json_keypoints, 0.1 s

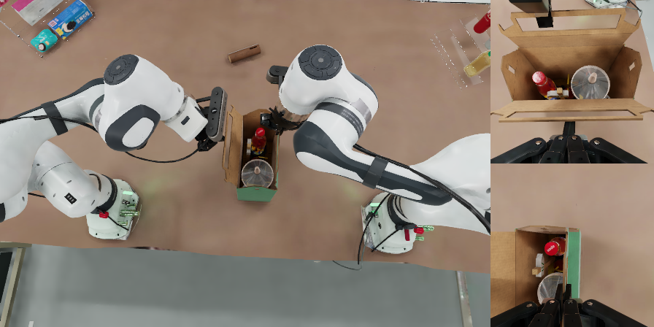R 166 -65 353, 5 7 -100, 2 -100 -6, 4. L 134 100 352, -2 -44 -90, -100 3 0, 0. Camera -145 23 1114, 26 0 -96, 5 -100 1
{"right": {"points": [159.4, -73.2, 472.9, 165.7, -53.4, 354.1, 166.2, -77.2, 352.5]}, "left": {"points": [136.1, 152.7, 460.1, 123.8, 100.0, 352.5, 143.8, 99.3, 352.5]}}

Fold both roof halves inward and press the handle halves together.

{"right": {"points": [167.9, -16.3, 467.8, 167.6, -29.5, 348.1, 167.6, -49.2, 352.0]}, "left": {"points": [137.9, 170.0, 448.9, 127.4, 115.6, 342.0, 147.6, 115.2, 342.1]}}
